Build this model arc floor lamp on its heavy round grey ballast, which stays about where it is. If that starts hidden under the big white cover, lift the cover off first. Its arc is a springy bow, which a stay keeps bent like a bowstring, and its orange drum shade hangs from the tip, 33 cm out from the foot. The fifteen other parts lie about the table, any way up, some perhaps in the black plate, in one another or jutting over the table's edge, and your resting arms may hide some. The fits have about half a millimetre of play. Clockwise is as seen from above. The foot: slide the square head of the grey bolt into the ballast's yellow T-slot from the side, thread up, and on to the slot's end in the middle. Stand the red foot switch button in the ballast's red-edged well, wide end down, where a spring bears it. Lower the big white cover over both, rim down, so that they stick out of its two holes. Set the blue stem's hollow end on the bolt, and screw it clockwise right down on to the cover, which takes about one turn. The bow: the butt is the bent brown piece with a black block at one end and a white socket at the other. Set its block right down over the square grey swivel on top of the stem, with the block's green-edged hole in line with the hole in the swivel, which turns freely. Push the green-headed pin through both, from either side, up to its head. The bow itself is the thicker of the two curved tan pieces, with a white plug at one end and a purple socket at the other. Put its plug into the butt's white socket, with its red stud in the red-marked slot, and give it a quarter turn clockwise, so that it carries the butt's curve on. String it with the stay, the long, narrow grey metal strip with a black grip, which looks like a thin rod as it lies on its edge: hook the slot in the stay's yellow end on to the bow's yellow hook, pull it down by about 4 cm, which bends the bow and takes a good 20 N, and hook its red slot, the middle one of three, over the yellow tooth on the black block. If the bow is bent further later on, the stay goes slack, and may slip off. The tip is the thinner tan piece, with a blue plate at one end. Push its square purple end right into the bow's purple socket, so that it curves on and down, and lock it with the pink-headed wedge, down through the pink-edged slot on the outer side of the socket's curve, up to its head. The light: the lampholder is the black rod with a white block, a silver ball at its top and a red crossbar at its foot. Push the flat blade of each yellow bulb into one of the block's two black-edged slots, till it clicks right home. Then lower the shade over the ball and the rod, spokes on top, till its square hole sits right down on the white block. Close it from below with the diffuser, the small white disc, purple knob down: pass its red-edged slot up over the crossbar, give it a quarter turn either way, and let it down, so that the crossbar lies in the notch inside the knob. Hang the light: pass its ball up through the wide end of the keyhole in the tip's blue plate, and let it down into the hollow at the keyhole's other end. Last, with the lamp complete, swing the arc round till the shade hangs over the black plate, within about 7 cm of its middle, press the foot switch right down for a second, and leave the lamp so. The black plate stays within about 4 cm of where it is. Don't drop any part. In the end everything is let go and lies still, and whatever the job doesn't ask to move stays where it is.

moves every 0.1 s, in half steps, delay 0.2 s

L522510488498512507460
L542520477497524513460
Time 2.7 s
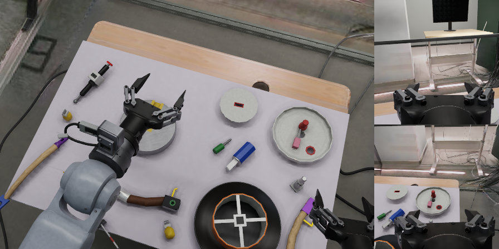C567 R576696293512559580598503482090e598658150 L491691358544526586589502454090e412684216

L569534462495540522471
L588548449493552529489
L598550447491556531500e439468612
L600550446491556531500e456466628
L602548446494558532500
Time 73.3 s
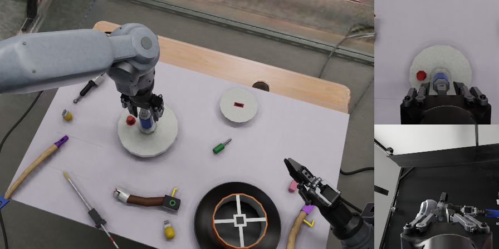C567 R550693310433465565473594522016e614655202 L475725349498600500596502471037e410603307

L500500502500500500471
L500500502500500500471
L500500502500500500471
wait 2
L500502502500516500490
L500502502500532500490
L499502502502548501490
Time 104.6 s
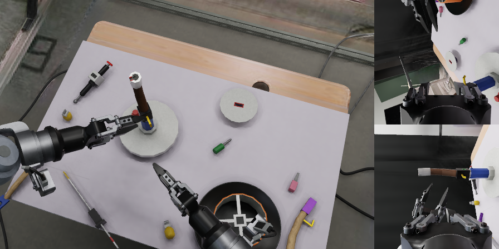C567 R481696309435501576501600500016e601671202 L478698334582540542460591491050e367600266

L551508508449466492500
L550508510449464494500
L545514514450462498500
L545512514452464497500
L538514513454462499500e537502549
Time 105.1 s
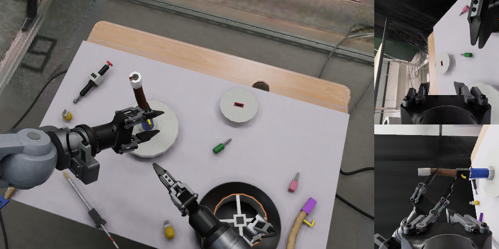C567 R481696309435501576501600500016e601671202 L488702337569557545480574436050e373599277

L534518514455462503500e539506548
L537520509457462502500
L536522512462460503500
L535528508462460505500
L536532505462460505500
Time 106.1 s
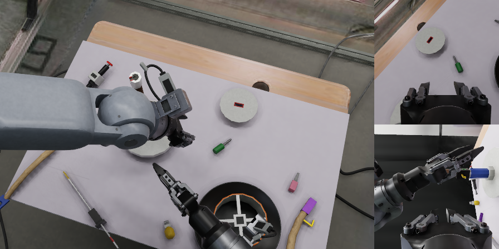C567 R481696309435501576501600500016e601671202 L506720338533590528544511411050e404605303

L558556477480470511500
L547542480485478508500e586510524
L536526487489486505500e570490518
L511510501497492503500
L503502503
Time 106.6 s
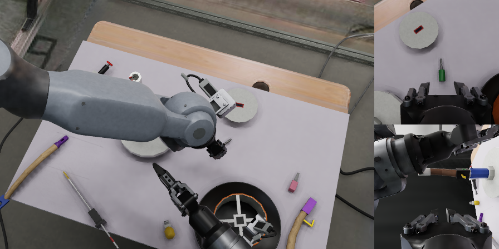C567 R481696309435501576501600500016e601671202 L518732333520596517563501423050e425609312

hold
hold
hold
hold
hold
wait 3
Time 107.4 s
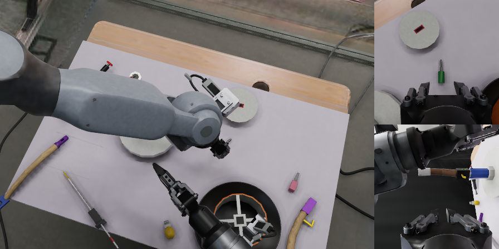C567 R481696309435501576501600500016e601671202 L519732333520596518564501423050e429609313

L503520503500502502488
L506540507500502502488
L506550507498500500491
L506548509e536508505
L507538511e538498505
L502530510
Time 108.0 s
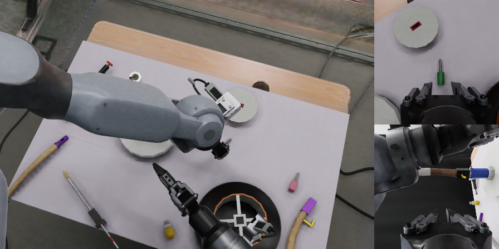C567 R481696309435501576501600500016e601671202 L520741334520597517564500423038e433612313

L502520510
L503516505
L503508503502500500462e521488503
L501504504502500500462e521482503
L500500502500502502474
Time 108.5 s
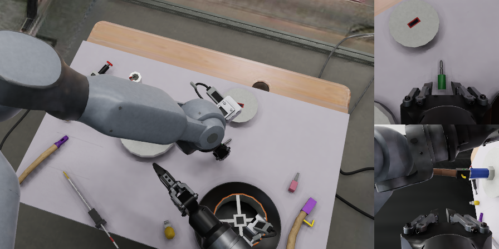C567 R481696309435501576501600500016e601671202 L521746335520597517564501423026e438612314

L500498502500500500485
L502498501500500500485
L500500502500500500485
hold
L500476502
L502454501
L500432502
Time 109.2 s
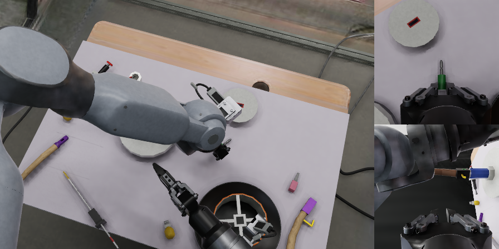C567 R481696309435501576501600500016e601671202 L521745335519597517564501423016e439608314

L496426499501502498490
L475418492505506495490
L455412484507508494490e433422486
L432406482507510494490e411414473
L420402483509512494490
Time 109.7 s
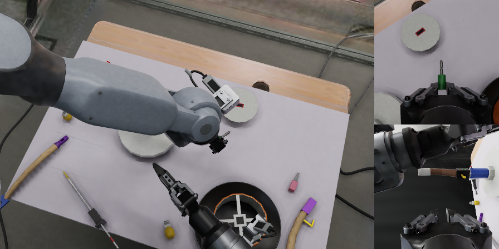C567 R481696309435501576501600500016e601671202 L515726334521596519562502421016e427597311

L402414485505512495490
L395426485499512494490
L382446490497512495490
L376462489495514495490e382472408
L371488488495514495490e397484408
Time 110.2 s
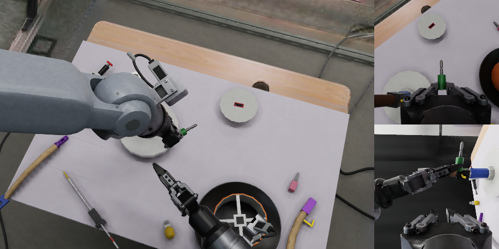C567 R481696309435501576501600500016e601671202 L490706331528594519551502414016e399583297

L369504495497516495490
L386532514501512494490
L407550541506506492490
L445552551507502494490e504506507
L470550555505498497490e527500533
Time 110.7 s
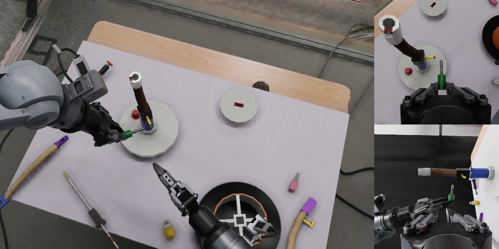C567 R481696309435501576501600500016e601671202 L461710333537592514539499408016e379584281

L493536545506500499490
L500526533
L504510517
L502502510
L501500504
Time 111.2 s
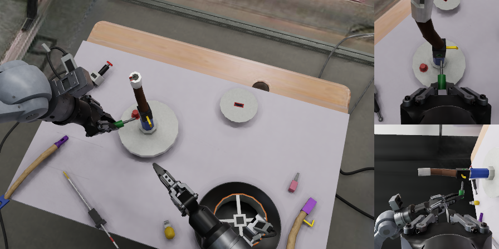C567 R481696309435501576501600500016e601671202 L459717341538591517539501408016e381585284

hold
L503498503
L503498503
hold
L505498505
L508498506
L510498506
L510500506
L508500506
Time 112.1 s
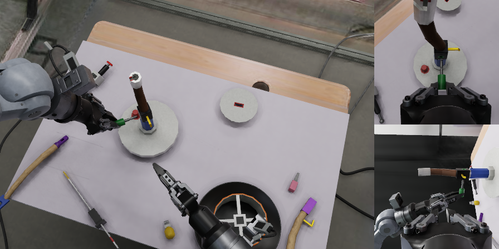C567 R481696309435501576501600500016e601671202 L460717342538591517539501408016e382585285

L508498506
L508498506
L510498506
L508498506
L508498506
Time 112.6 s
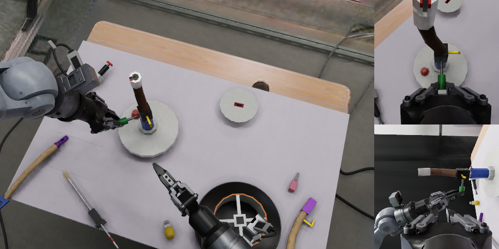C567 R481696309435501576501600500016e601671202 L462717342538591517539501408016e384585287

L508498506
L508498506
L505498505
L503498503
L503498503
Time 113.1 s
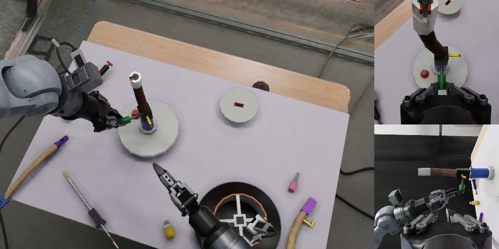C567 R481696309435501576501600500016e601671202 L463717343538591517539501408016e385585288

L503498503
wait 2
L512500507
L521500509
L526500512
L526500512502498500490
L521498509
L514496507
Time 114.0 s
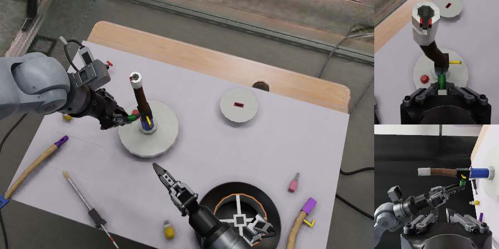C567 R481696309435501576501600500016e601671202 L468717345538591517540501408016e388585291

L507496504
L505496505
L505496503
L505496503
L505496503
L505496503
L505496503
L505496503
L505496503
L505496503
L505496503
L505496503
L505496503
L505496503
R511496510507490496500 L502498501
R521492519513480493500
R535492535516478490500 L502498501500500500519
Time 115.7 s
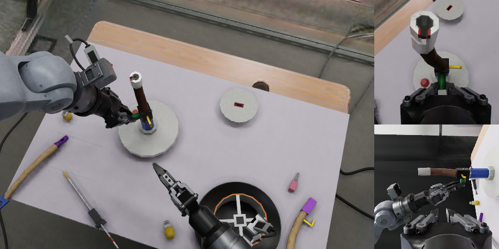C567 R481696308432500573501600501016e602669203 L469717345537591517540501408016e389585292

R536490536518476489500 L500500502500500500519
R536490538517476487500 L500500500500500500516
R539492540517476487500 L488508495498500500505
R536490538518476489500 L484498492
R534494537518476489500 L477490491
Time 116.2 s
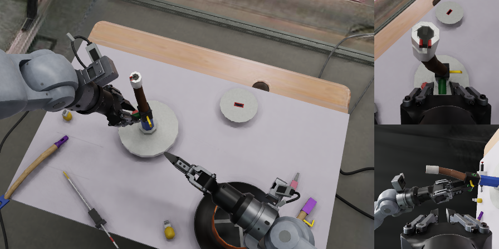C567 R489693315417497555508598518016e607662213 L471716346539590518539501408033e388584291

R533492535518476489500 L471472484
R534492539518476489500 L467458481
R534492539517476487500 L478452470497496503517
R534494539517476487500 L492454459497492503517
R536492538518474489500 L522472437496490501511
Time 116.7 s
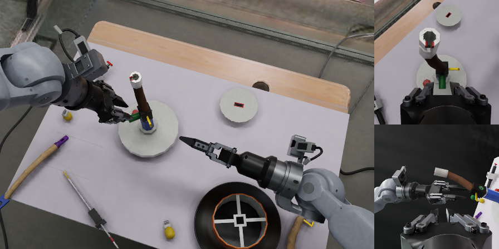C567 R498691323406497533510593536016e606655228 L466706344538590519541502409038e384581286

R537494540516474488500 L543490425494486501500e508478500
R531496535512482491500 L570510407492482502500e534476531
R523498527509488494500 L580522400492480502500
R511506512505494495500e493474531 L588532388489482499500
R504502507e502476518 L589532394489480499500
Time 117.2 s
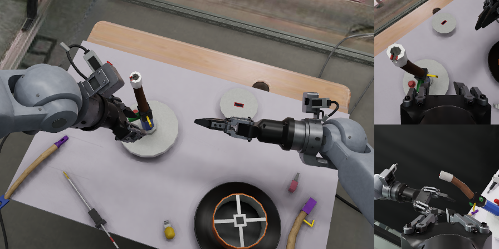C567 R505689330401501514508586550016e602648243 L480702329535591523556500417049e387579287

L591532395487478497500
L592532397484478494500
L592530399482478492500e576556559
L591526403481478490500e575568554
L595518402481480488500
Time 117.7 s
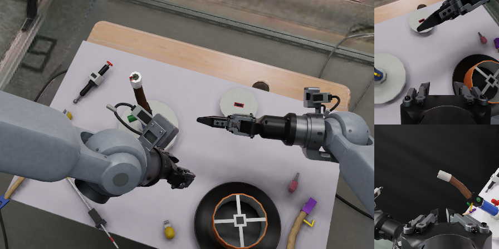C567 R506689331401502513509586550016e601645246 L505708306535591522573488433049e406585302

Re502482510 L593516403480480493500
Re503480512 L596516404478480495500
L597516408479480497500e593592526
L594526415478478501500e594612514
L598536414474476502500
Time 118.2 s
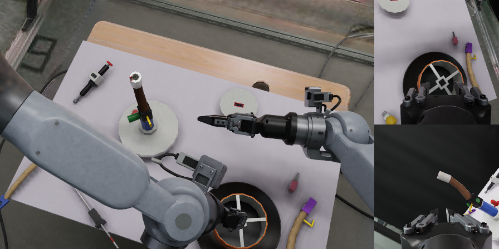C567 R506689331401503513509586550016e601643247 L530710284538591515584473453049e430602312

L591556428475474508500
L583572443476472512500e585636471
L565576461478476512500e554642460
Re502486508 L550576469478476512500
Re500484510 L531558484486484510500
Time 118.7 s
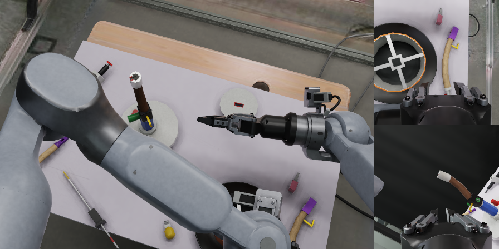C567 R506689331401503513509586550016e601643248 L552723267530595503594471480049e452628310

L518540489491490506500e510570467
L505524495497496503500e494554475
L498514490
L495508497
L496508499
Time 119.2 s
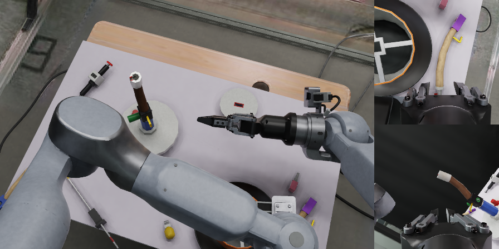C567 R506689331401502513509586550016e601641249 L557731265526597499596474491049e457644304

L495508497
L495508497
L495508497
L495508497
L495508497
L495506497
L496504499
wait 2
L501522498500500500484
L505544497498500500484
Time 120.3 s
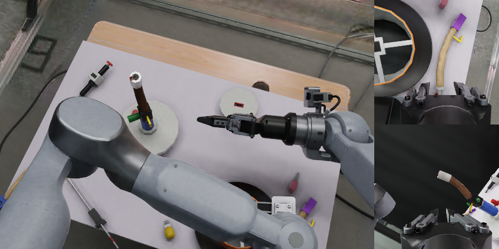C567 R506689331401502513509586550016e601641249 L557731265525597499596475491049e457646303

L505552495499500502489e499550471
L508546498e498554467
L510536491
L510530498
L506520501
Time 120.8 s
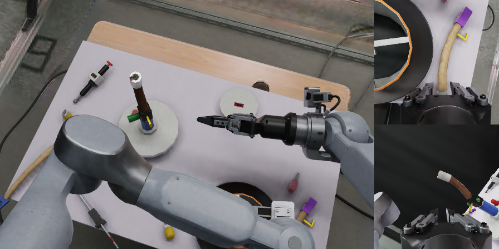C567 R506689331401502513509586550016e601641249 L559742264525597498596475490034e457653299

L500516500e497520486
L502508500500502500466e495518487
L501504498498500500466
L500500502500498500478
L498500500500500500481
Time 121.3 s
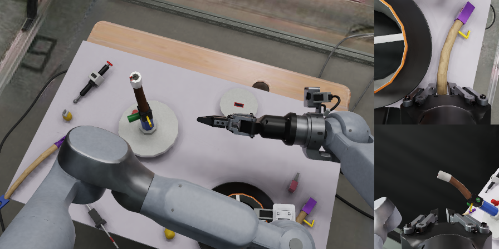C567 R506689331401502513509586550016e601641249 L560745264525597498596475490020e457656296

L498500500500500500481
L500500500500500500481
hold
L498476500
L498454500
L497432503501502498490
L490426502503506497490
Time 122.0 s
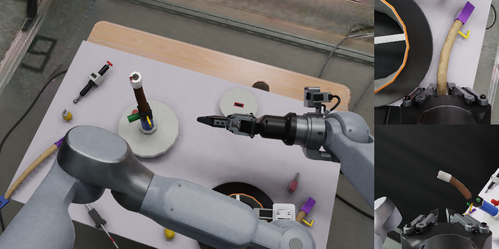C567 R506689331401502513509586550016e601641249 L559741264524597498596475490020e455654298

L460422506508516490490
L434422508513526485490
L404424513516532480490
L396422511519536475490
L387426520518534473490
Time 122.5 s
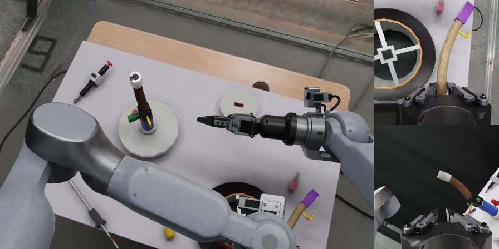C567 R506689331401502513509586550016e601641249 L547723267535594501590467472020e437644302

L389430519515532469490
L396440530511524468490e291430422
L405448534509520471490e309430393
L418458543507512471490
L425462547505508470490
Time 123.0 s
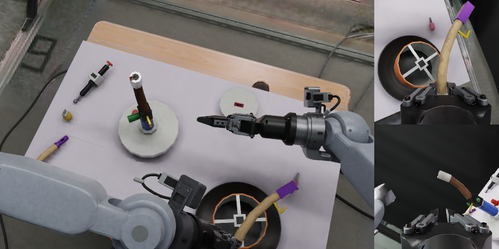C567 R506689331401502513509586550016e601641249 L522706274560580501567451444020e393626291

L429470555503504470490
L429476563503500472490
L431476573503494472490
L435476580503488470490
L446480575504486474490
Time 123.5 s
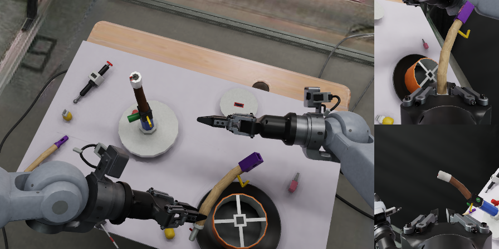C567 R506689331401502513509586550016e601641249 L506695287581559500547436439020e367611267

L456484564505484480490
L461472569509476479490
L459464576513470478490
L461452576522458482490
L464442573530448486490
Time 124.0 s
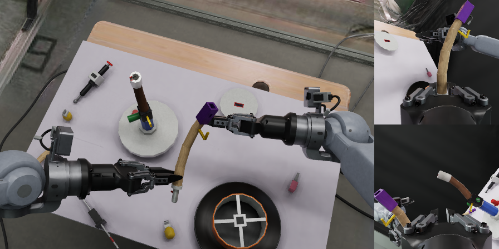C567 R506689331401502513509586550016e601641249 L495687307590538520542430442020e363604257

L480442544527456491490
L490452527522462497490
L496466516516474500490
L502478501510484500490
L499482506508486500490
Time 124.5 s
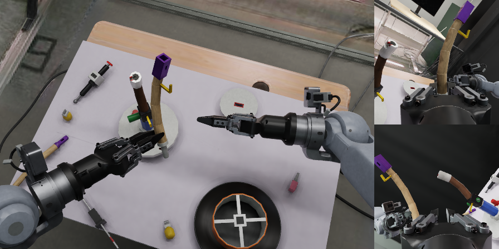C567 R506689331401502513509586550016e601641249 L488674321576524560561442446020e361602253

L501484504506488501490
L499482506509488502490
L499482506511486501490
L499478511513480503490
L497476513514476505490
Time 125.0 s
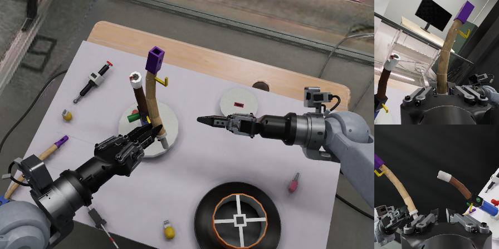C567 R506689331401502513509586550016e601641249 L486670324567519572569448450020e363605257

L499474513514478505490
L499478513514478507490
L497480513514478507490
L499480513514480507490e523560527
L496480517515478509490e524568521
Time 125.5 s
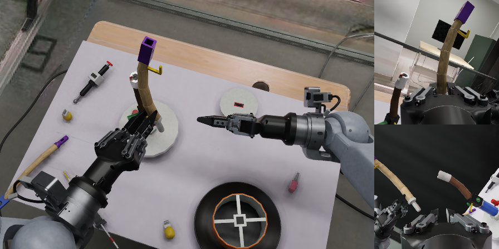C567 R506689331401502513509586550017e601641249 L484665329548512587583460460020e368615266

L491480523515474509490
L493482522513476509490
L494484524513478509490
L495486522513480509490e530568505
L495490522511480510490e523574486
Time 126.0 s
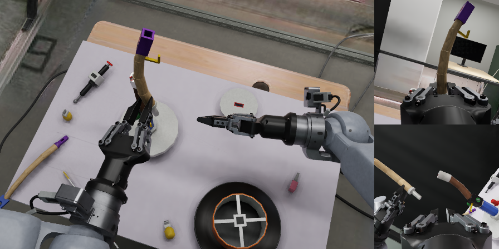C567 R506689331401502513509586550017e601641249 L481660334527504596593473475020e376632272

L486490528511474512490
L484486535514470515490
L472490546515462521490
L466494556517456527490
L469504551516462523490e576600442
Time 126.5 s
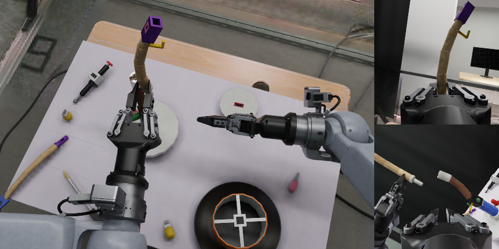C567 R506689331401502513509586550017e601641249 L479656342504493600599490495020e386655265

L475516541511470518490e564568459
L482526529506480515490
L489530521504486509490
L492518510503492505490e521522476
L499504504e513516476
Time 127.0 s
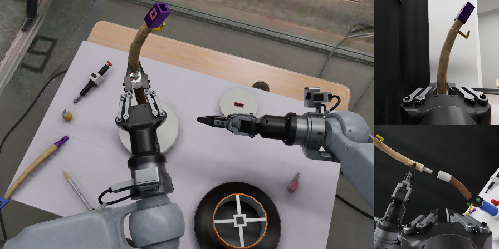C567 R506689331401502513509586550017e601641249 L474660351482482597598505519020e399674254

L496502501
hold
hold
hold
L500502500500502500490
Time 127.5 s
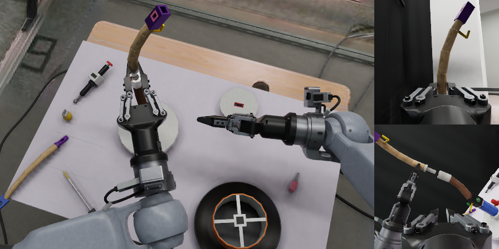C567 R506689331401502513509586550017e601641249 L474660351482482597598506520020e402676251

L500508500
L498512500500502498490e504514460
L500512500500504498490e508520449
L493514498
L494508499
L499506502e517518461
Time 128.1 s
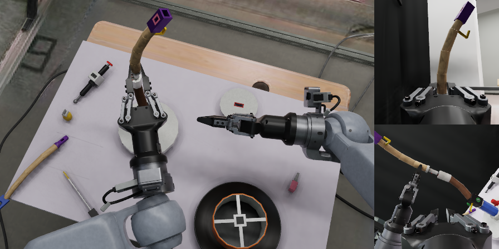C567 R506689331401502513509586550017e601641249 L474663351484482597598505517020e403679245

L499508502e524522449
L492516500
L494514501
L498514500e513510476
L498512500e511508477
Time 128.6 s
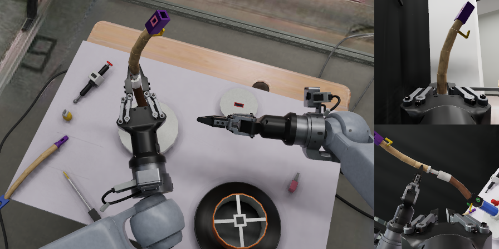C567 R506689331401502513509586550017e601641249 L474663352484481597598505517020e405681238

L496512499
L498512499
L498512500
L498512500
L498512500
L500512500
L500512500
L498512500
L498512500
L500512500
L500512500
L500508498
L500504498
L498500499496500501490e510506473
L498496499496502501490e510508467
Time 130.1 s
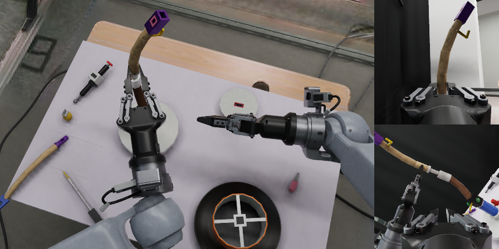C567 R506689331401502513509586550017e601641249 L474663352484481597598505517020e407682235

L498500499
L498502499
L498498500
L498494499e512506481
L498494500e514508480
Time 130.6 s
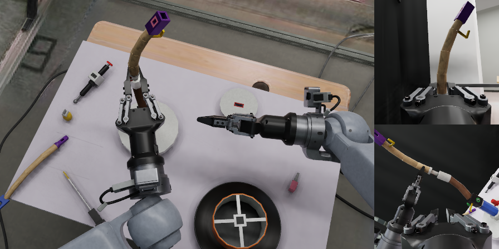C567 R506689331401502513509586550017e601641249 L474665351485484598598506516020e408683231

L497494503
L499490504
L503490503
L505490503
L506488501e514506490
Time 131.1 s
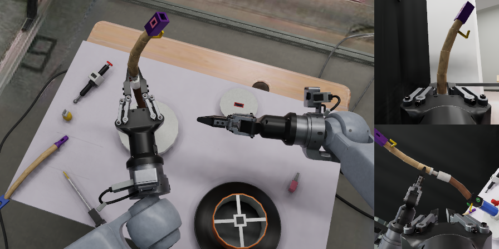C567 R506689331401502513509586550017e601641249 L474666352485484598598507516020e409684228

L503488497e514506488
L499494496
L499492496
L497490497
L498492500
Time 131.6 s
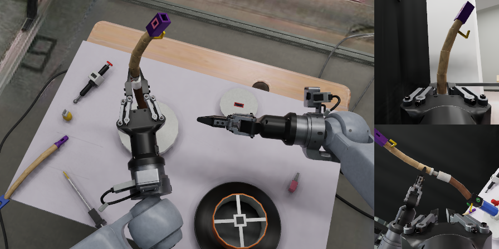C567 R506689331401502513509586550017e601641249 L474666351485484598598506516020e411684227

L499496504
L499494504
L500492502
L500490502
L500490502
